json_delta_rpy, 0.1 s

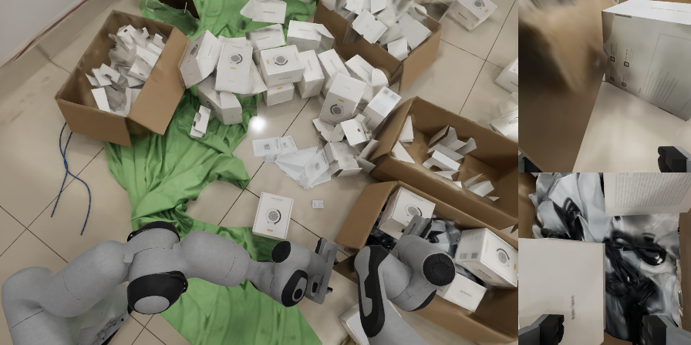R 716 -322 185, 36 1 -93, -93 -3 -36, 59. L 517 -222 65, 18 -72 -67, -97 -24 0, 78. Camera 386 12 1092, 28 18 -94, 56 -83 1

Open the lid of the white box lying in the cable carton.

{"right": {"position": {"x": -0.1, "y": 0.1, "z": 0.5}, "rotation": {"roll": 0.1, "pitch": -0.2, "yaw": 0.0}, "grip": 0.78}, "left": {"grip": 1.00}}
